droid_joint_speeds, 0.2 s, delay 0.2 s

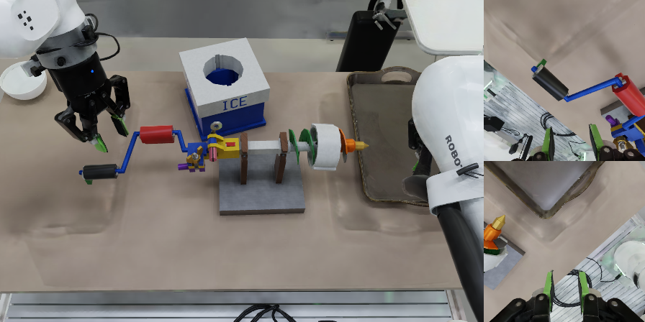R joints -26 -51 28 -138 21 92 39, 314 -326 278, 0 0 -100, -71 -70 0, 31. L joints -25 -10 8 -118 -13 95 -71, 403 219 233, -29 -17 -94, 81 -57 -14, 44. Camera -13 -7 858, 51 -2 -86, -1 -100 2

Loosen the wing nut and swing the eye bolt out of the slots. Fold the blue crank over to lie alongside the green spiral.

[0.00, 0.00, 0.00, 0.00, 0.00, 0.00, 0.00, 0.63, 0.22, 0.03, 0.07, -0.17, -0.10, 0.05, -1.16, 0.48]
